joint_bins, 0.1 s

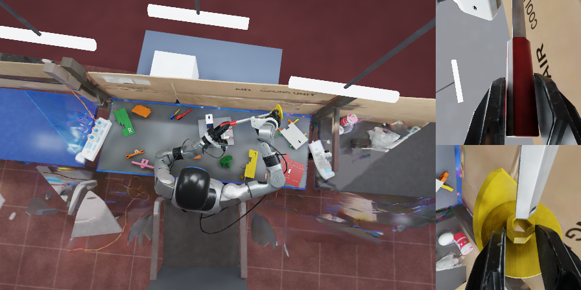R joints -73 -80 46 -4 -27 21 72, 387 -286 255, 70 -31 -64, 71 30 64, 21. L joints -45 28 -56 -20 96 23 -15, 311 -78 247, 66 -66 35, 63 25 -73, 19. Camera 55 -72 1270, 15 2 -99, 15 -99 0

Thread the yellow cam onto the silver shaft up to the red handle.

128 129 128 126 128 130 129 0 128 128 128 128 128 128 128 0
